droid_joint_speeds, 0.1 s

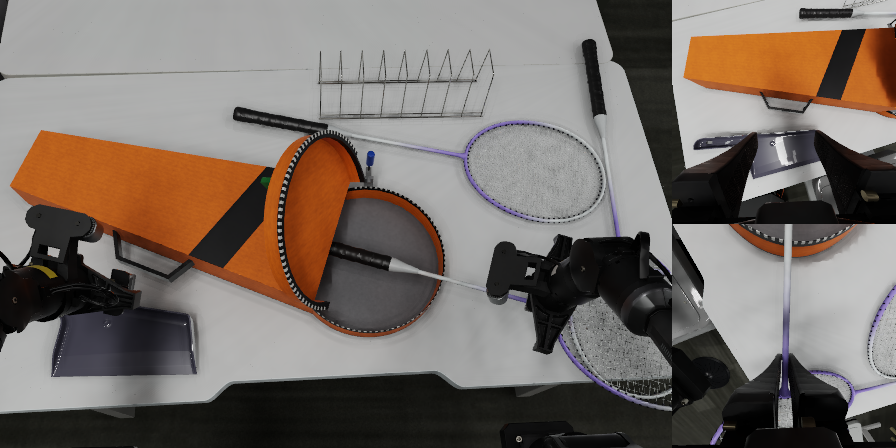R joints 1 80 -36 0 46 -72, 216 -313 82, 5 0 -100, 94 -35 5, 7. L joints 4 68 -38 -12 41 22, 257 286 166, 45 -12 -89, -25 -97 0, 72. Camera -1 6 908, 39 -4 -92, -5 -100 2

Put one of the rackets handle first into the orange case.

[0.52, 0.28, -0.16, 0.02, -0.16, 0.52, 1.00, 0.00, 0.00, 0.00, 0.00, 0.00, 0.00, 0.28]
